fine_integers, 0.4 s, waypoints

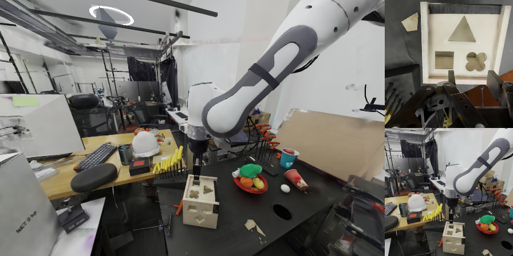R 614 255 217, 0 2 -100, -69 72 2, 43. Camera 325 529 564, 71 -61 -35, -65 -76 1
61360,25511,21651,-11704,29014,338,4278

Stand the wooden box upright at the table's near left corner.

62132,25622,20223,-11445,29273,89,4247
